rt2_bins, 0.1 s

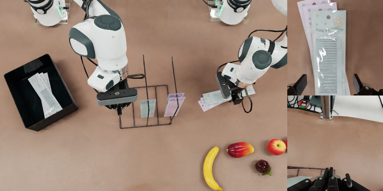R 648 -69 282, 44 0 -90, 17 -98 9, 5. L 483 447 20, 0 0 -100, -97 -22 0, 89. Camera 864 28 1052, -34 -1 -94, 0 100 -1

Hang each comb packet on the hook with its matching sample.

0 128 128 128 128 128 128 255 128 128 127 128 128 128 11
